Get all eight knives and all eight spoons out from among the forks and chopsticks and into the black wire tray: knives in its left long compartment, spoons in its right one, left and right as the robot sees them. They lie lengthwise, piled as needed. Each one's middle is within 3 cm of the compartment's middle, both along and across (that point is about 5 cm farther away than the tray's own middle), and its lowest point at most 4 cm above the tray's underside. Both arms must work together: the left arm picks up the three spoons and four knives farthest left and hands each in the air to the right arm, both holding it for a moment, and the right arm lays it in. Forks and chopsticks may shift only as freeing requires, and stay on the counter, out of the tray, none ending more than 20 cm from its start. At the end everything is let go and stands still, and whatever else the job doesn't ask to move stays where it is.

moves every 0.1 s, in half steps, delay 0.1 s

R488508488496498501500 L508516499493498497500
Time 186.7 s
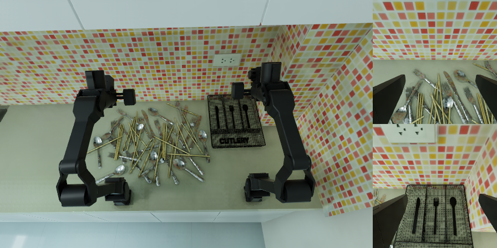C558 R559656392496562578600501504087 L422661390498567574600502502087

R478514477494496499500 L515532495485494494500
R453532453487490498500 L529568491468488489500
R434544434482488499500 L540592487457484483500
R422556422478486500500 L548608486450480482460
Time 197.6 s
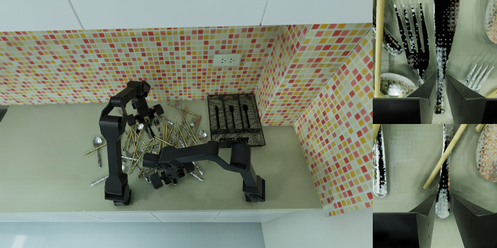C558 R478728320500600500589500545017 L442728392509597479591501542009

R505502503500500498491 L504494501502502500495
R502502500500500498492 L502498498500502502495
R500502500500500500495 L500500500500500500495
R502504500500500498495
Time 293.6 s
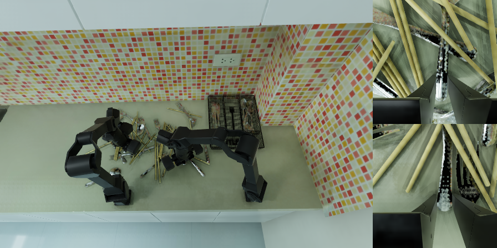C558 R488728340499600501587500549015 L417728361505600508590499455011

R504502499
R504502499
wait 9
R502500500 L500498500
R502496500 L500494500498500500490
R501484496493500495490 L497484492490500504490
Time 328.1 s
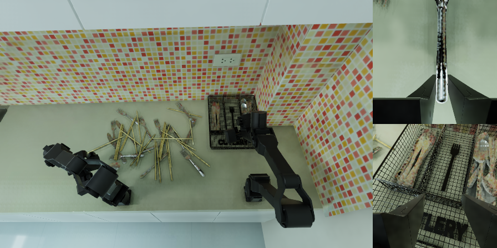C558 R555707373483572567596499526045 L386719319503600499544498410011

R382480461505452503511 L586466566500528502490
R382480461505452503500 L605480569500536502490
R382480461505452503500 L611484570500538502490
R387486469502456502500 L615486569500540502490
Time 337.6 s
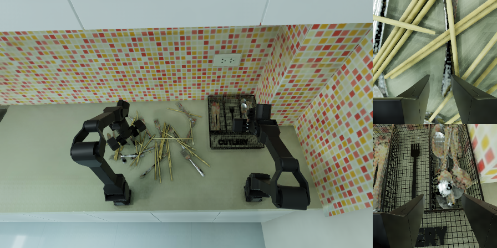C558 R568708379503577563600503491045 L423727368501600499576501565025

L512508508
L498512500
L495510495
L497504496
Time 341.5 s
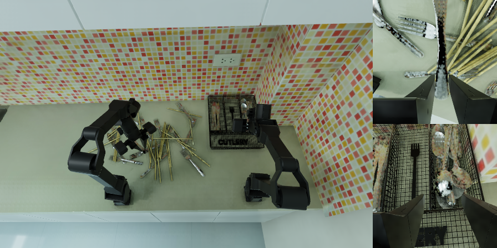C558 R568708379503577563600503491045 L444709348519595475576502565014

L505486495
L502494500
hold
hold
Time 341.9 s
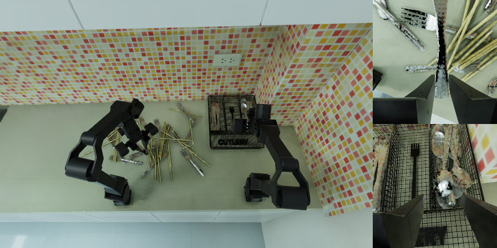C558 R568708379503577563600503491045 L445706346516596477576503565014

hold
hold
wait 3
R483498495498492498500 L505498507504512497490
R468496489496486499500 L511498514506524497490
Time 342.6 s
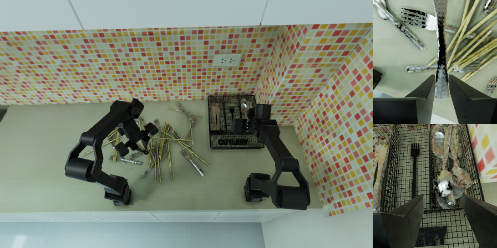C558 R568708379503578563600503492045 L445706346516596477576503565014

R434490481493470497500 L523498530509556494490
R406486473493458493500 L531498539513580494490
R387484469491448493500 L534498547517596493490
R384484465489446494500 L535496549519602493490
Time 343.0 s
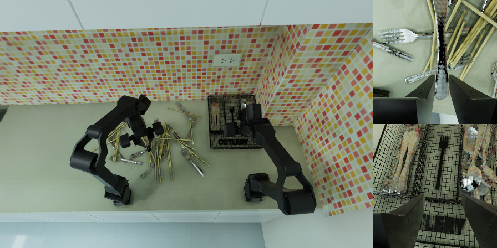C558 R553706375491581558599500515045 L450706352512597478596495529014

R384482465491446493491 L537496550519604493490
R382482465491446493491 L539496550519604493490
R382484465491446493500 L537498548515600493490
R382484465491446493500 L537498548515598493490
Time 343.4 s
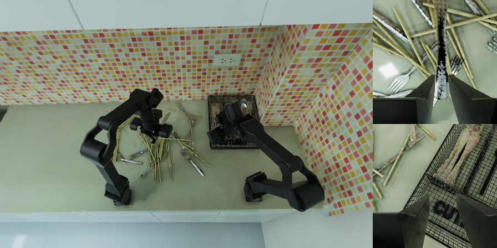C558 R530702368475585546587498550035 L457706361505599484590489458014

R391492468491450495500 L537496550511598496490
R396496473493454497500 L537496548510598500490
R429504486495470497500 L537496548509602503490
R454512494498484498500 L537498548507604505490
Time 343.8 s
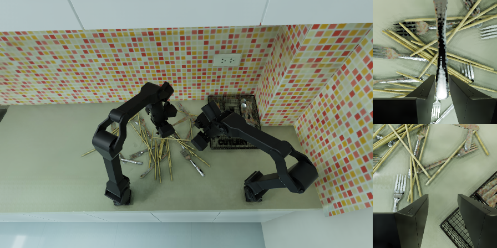C558 R510701362465588531566499575035 L464705372501600490542491410014

R482508501 L537498548507606505490
R494502501 L537496548507606505490
L536496547507598503490
L534498545507590503490
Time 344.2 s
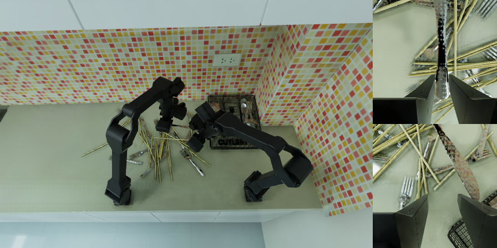C558 R506703362464589529562499578035 L471705381494600496471494405014

L524498532504562501490
L516498524502540502490
L508500509500516502490
L503500504
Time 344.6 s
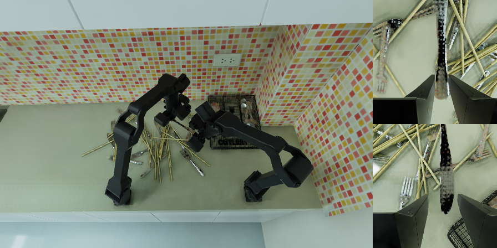C558 R506702362464589529562499578035 L475705387494600500436496423014

hold
hold
hold
R497506505500500500494
R493512507500498500494
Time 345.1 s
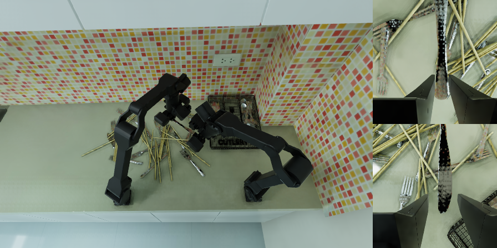C558 R506703362464589529562499578034 L475705387493600500435496424014

R490524512
R487532517500496500500
R490530512
R493520505
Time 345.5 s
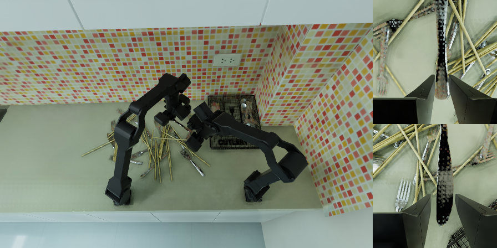C558 R504707364464589529561500579029 L475705387493600500435496424014

R498510502500500498471
R498504500500500498471
R500500500500500500482
R500500500500500500484
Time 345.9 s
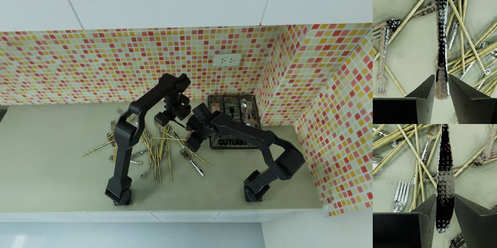C558 R503709365464589528560499580017 L475705387493600500436496424014

R500502500500500500484
R500500500500500500484
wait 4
L500500500502500500518
L500500500502500500518
L502498500500500500516
hold
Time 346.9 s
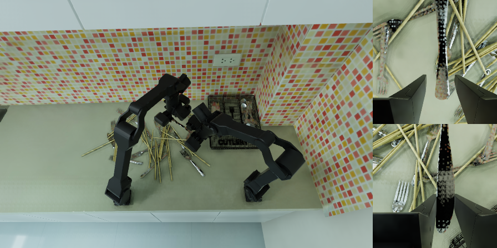C558 R503709365464589528561499580017 L476705387493600501436496424033

hold
hold
hold
L496490501
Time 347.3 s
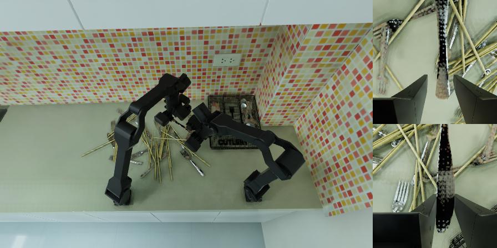C558 R503709365464589528561499580017 L476705387493600501436496424032

L491478506
R514500512498512500490 L479470497502484498500
R528498522496524499490 L468470489504470497500
R556496545491550497490 L452488470506442497500
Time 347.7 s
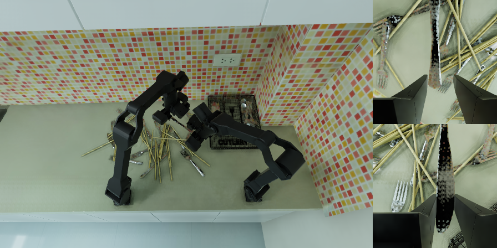C558 R505709366465589529564500577017 L473701387493600501440497420032

R576496562487570498490 L444504455509420494500
R592504574487584498490 L438518446509404494500
R594510577490586500490 L436520444511400494500
R583522567494576499490 L435520442511400494500
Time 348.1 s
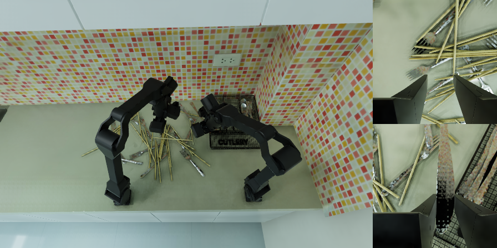C558 R520709378483592535593503538017 L462701378494600504492504400032

R571530557496564499490 L435518442511400494500
R542542533498538498490 L436520444511404492500
R521548519500518500490 L435520442511406492500
R505548505 L435520442511408492500
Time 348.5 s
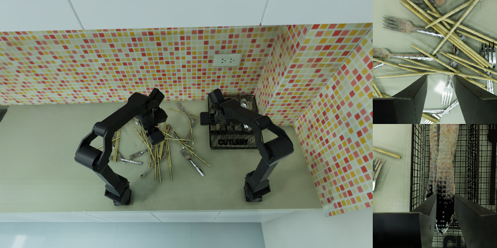C558 R532716388498593537600502500017 L449705366492599508558510419032

R502544502 L438518444511408492500
R500530500 L438520444512404490500
R500520500 L438520444514400487500
R500508500500500500514 L438520444514400487500
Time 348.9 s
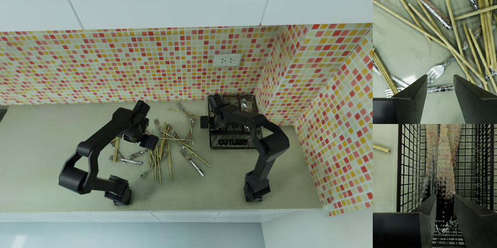C558 R532724388498593537600502500017 L437708354491599511596511473032

R500502500500500500511 L435520442514400487500
R500490500500500500510 L440518445512408490500
R500480498 L442518447510416490500
R495458497 L459512462509442492500
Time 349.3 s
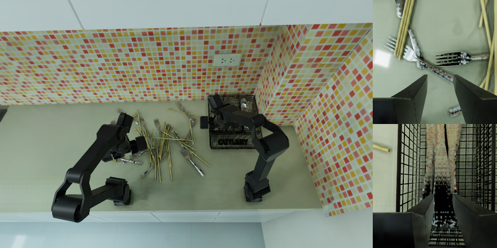C558 R532723388498593537600502500025 L424712343489599514592504540032

R491438495 L471508474506464497500
R487442494 L488502490502486500500
R487458494 L495502497
R491480497
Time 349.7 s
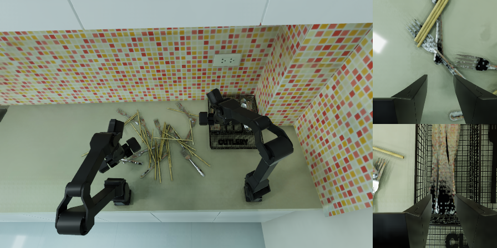C558 R530713387498593537600502500027 L420713339488598514580501560032

R498492500
hold
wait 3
L497502509500500498494
L494506515500500498494
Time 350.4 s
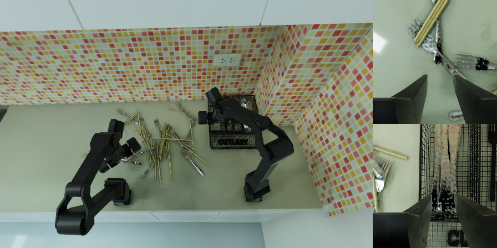C558 R529712387498593537600502500027 L420713339488598514580501560032

L489514530500502498489
L485520543498504498495
L482524548497504496500
L483526545499504496505
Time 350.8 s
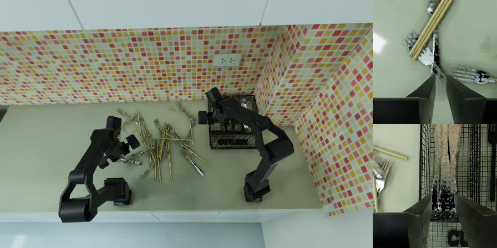C558 R529712387498593537600502500027 L417716344489599513581501559012

L487532531
L493534519
L497532509
L498530502
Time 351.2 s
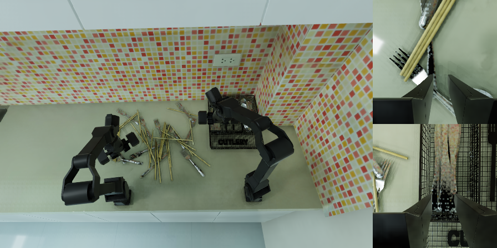C558 R529712387498593537600502500027 L415722351491599513582500558017

L500522500
L500514502
L500506490498502500509
L502502477498502498509
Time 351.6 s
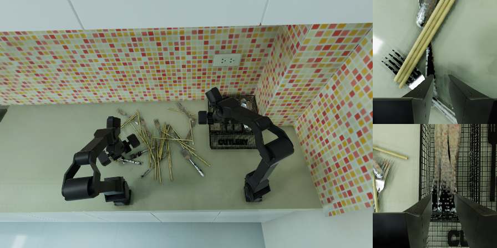C558 R529712387498593537600502500027 L415727351491599513582500558019

L503500469500500498506
L502498467
L501500467
L501500471
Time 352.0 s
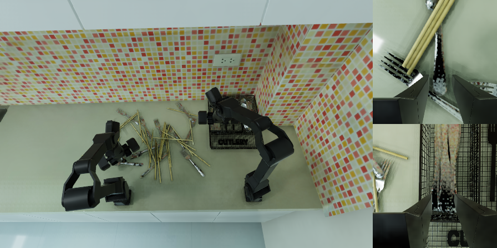C558 R529712387498593537600502500027 L415727345492599512582500557028

L498502498
L495506521
L495506519
L497506509
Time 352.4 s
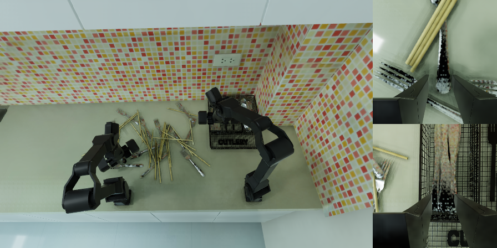C558 R529712387498593537600502500027 L415727344492599512582500557028

hold
hold
hold
hold
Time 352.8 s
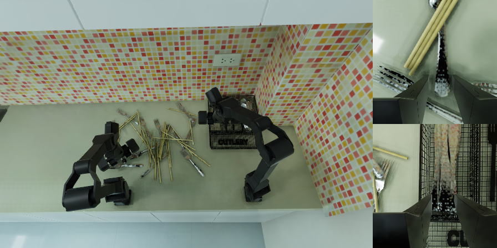C558 R529712387498593537600502500027 L414728345492599512582500557028

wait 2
L502502498500500500494
L502502500500500500494
L500502498500500500487
L503496504502502500488
L504496499500502500489
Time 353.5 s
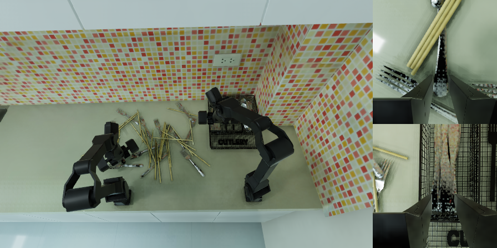C558 R529712387498593537600502500027 L414728344491599512581501558018

L505498503502502498490
L500498500500500500491
L500498500500500500494
L500500502500500500494
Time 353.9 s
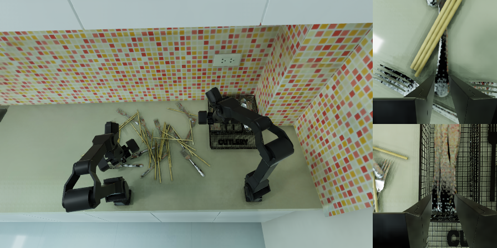C558 R529712387498593537600502500027 L414728345492599512582500557015

hold
hold
hold
hold
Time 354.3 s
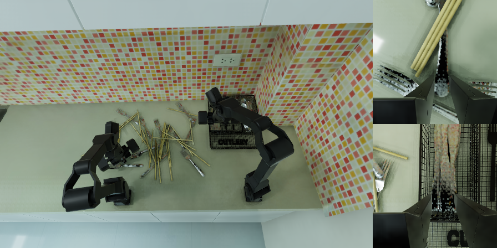C558 R529712387498593537600502500027 L415728345492599512582500557015

hold
L500496498
L500492500498500498490
L504480499491498493490
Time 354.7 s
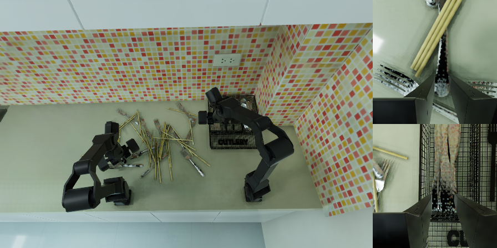C558 R529712387498593537600502500027 L415727345492599512582500557015

L506470499484496491490
L511458494479494485490
L513452494475492482490
L515446495474490480490
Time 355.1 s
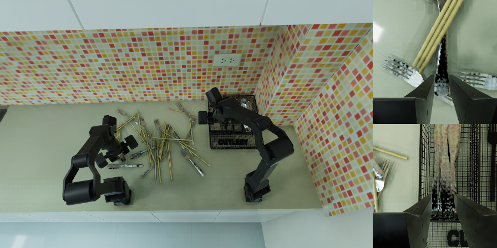C558 R529712387498593537600502500027 L416720344499600500580501559015

L517446493474490480490
L526452487479490483490
L538460483481488485490
L558474474488482492490
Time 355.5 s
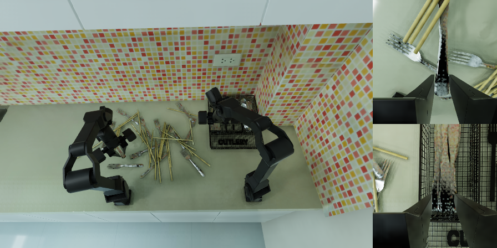C558 R529712387498593537600502500027 L419711343511598486577501564015

L575486467493478495490
L585494461498476498490
L587496461500476500490
L577488466503480504490
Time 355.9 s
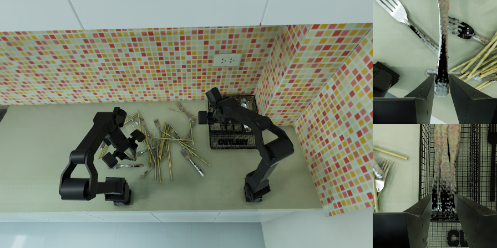C558 R529712387498593537600502500027 L433707338517597482567502574015

L568480472505484507490
L544478482505490507490
L525478492507496507490
L508488499505498505490
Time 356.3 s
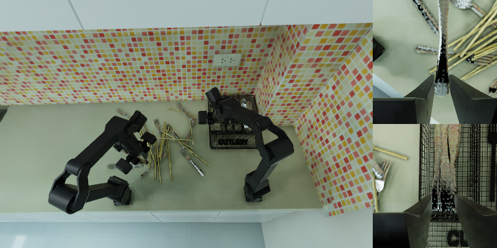C558 R529712387498593537600502500027 L447704332515598487557502582015

L504496499
hold
hold
hold
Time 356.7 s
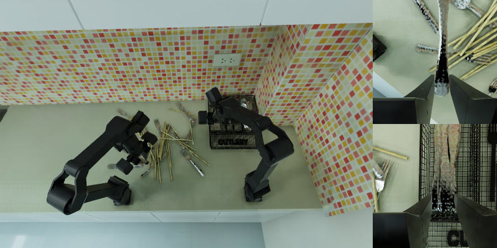C558 R529712387498593537600502500027 L447702332512599489557503582015

R490496490498490500500 L504500510500514500490
R480488479498478498500 L507500517502526498490
R458478454497454496500 L514498536508554497490
R441470437497436496500 L519498552510576496490
R431464427499424496509 L525498563511594496490
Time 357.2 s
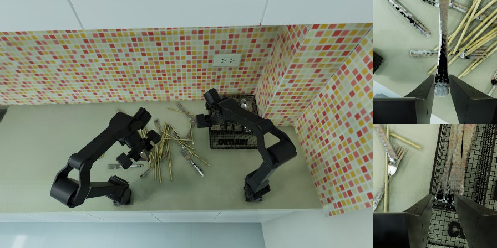C558 R524708381492594534598501521027 L449702337511599488576499565015

R428462421499420496509 L525498565511602496490
R433470430502426498505 L525498565513604494490
R437478438502432500500 L525498565513604494490
R455494461500456500500 L525500565511600496490
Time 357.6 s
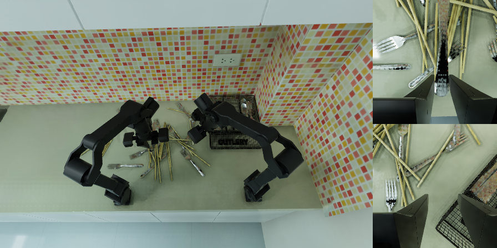C558 R511702367478594526574499567036 L455702349508599489600491499015

R472504480500476500500 L527498564511598496490
R489506496500492500500 L527498564510596496490
R496504499 L525498565508594497490
L525498565508596499490
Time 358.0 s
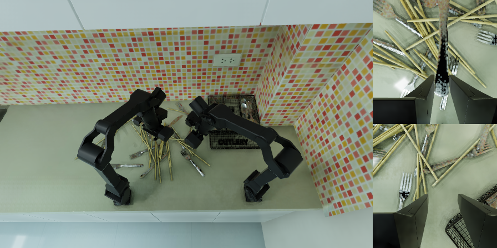C558 R506702363473594522562500578036 L459702361507599491581489443015

L525498563508598499490
L525500563508602499490
L525500563506604499490
L525498565506604499490
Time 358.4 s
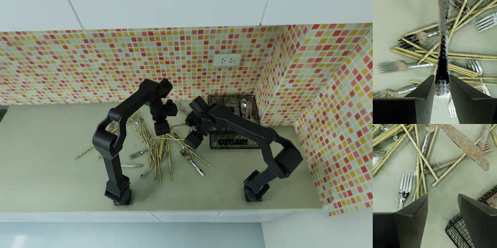C558 R505702363473594522562499578036 L465703375504600492517492402015

L525496563508602499490
L531498551508590499490
L535498539504576499490
L532498519502546500490
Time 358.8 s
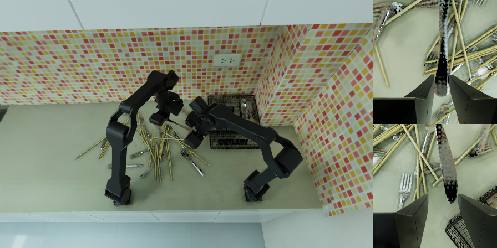C558 R505702363474594522562499578036 L470703387502600495452496412015

L527500503502524500490
L516500497500508500490
L506500499
hold
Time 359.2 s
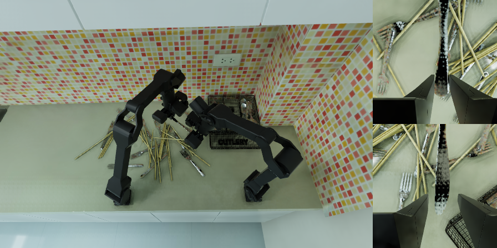C558 R505702363474594522562499578036 L475703388502600495438497422015

hold
hold
hold
R498506500500500500493
R496514503500498500493
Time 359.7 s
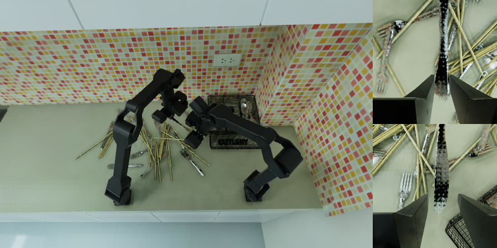C558 R505702363473594522562499578033 L474703388502600494438496421015

R492528503
R491534506500496500500
R491528506
R492518503
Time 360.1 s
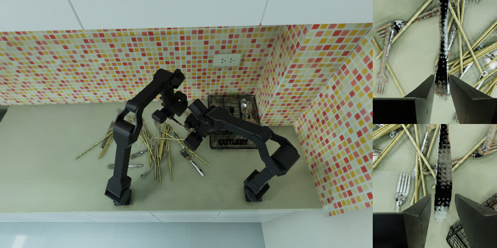C558 R504707364473594521561499579029 L474703388502600494438496421015

R496510501500500500471
R500504500500500500471
R500500500500500500482
R500500500500500500484
